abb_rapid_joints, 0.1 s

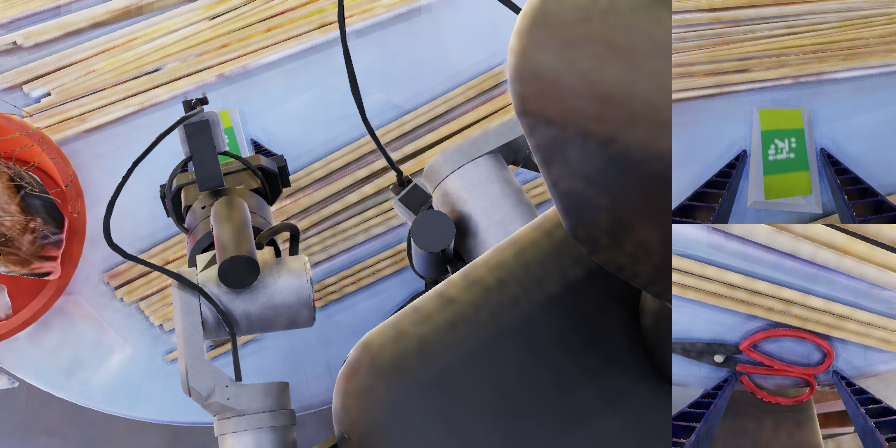R joints -27 -22 73 -113 -29 98 -14, 85 -46 13, -8 -2 -100, 15 -99 1, 99. L joints 4 15 -24 -104 1 40 80, 372 110 24, 69 -25 -68, -34 -94 1, 75. Camera 86 143 961, 15 -10 -98, -56 -83 0
T_ROB_R: MoveAbsJ [-26.9,-22.4,72.9,-113.1,-28.7,97.6,-13.9], vmax, fine, tool0;
T_ROB_R: g_MoveTo 99.3;
T_ROB_L: MoveAbsJ [4.4,14.9,-24.4,-103.6,0.6,40.2,80.3], vmax, fine, tool0;
T_ROB_L: g_MoveTo 75.3;

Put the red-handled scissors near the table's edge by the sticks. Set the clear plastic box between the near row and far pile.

T_ROB_R: MoveAbsJ [-27.0,-22.6,72.3,-115.2,-29.3,99.5,-13.2], vmax, fine, tool0;
T_ROB_R: g_MoveTo 100.1;
T_ROB_L: MoveAbsJ [4.8,15.4,-24.4,-106.1,0.8,42.1,80.3], vmax, fine, tool0;
T_ROB_L: g_MoveTo 75.6;
